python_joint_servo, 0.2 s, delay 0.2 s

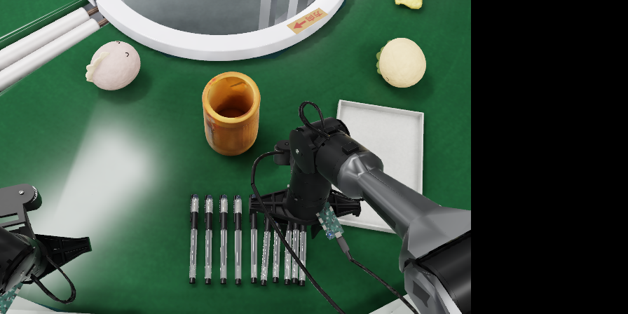R joints 26 114 -76 7 66 24, 292 -123 37, -18 2 -98, 1 100 1, 42. L joints -22 75 -36 17 46 -46, 228 266 79, 26 13 -96, -27 96 6, 9. Camera 7 -9 850, 45 -1 -89, 0 -100 2
right.servo_j([0.446, 1.994, -1.328, 0.127, 1.144, 0.416])
right.gripper.move(0.042)
left.servo_j([-0.375, 1.308, -0.635, 0.292, 0.811, -0.798])
left.gripper.move(0.009)

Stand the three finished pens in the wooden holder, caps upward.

right.servo_j([0.445, 1.999, -1.346, 0.115, 1.135, 0.456])
right.gripper.move(0.044)
left.servo_j([-0.284, 1.315, -0.629, 0.244, 0.796, -0.697])
